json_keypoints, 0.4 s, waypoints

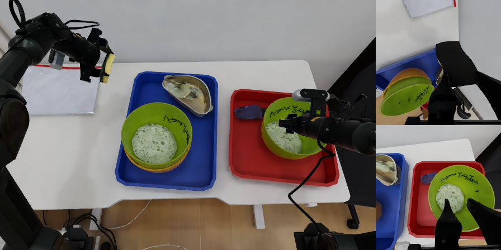R 342 -313 195, 54 -2 -84, -9 -100 -3, 44. L 503 252 279, 36 -28 -89, 87 -23 43, 55. Camera 7 17 849, 45 -1 -89, -1 -100 0
{"right": {"points": [277.5, -310.1, 295.6, 345.2, -281.3, 195.6, 339.4, -344.6, 193.7]}, "left": {"points": [459.6, 286.4, 385.5, 535.6, 243.8, 294.8, 469.9, 261.1, 262.8]}}

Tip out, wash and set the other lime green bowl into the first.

{"right": {"points": [326.5, -205.2, 312.4, 362.1, -144.1, 209.9, 390.1, -204.3, 205.3]}, "left": {"points": [459.5, 286.6, 385.4, 519.2, 248.2, 286.8, 486.0, 257.0, 270.6]}}
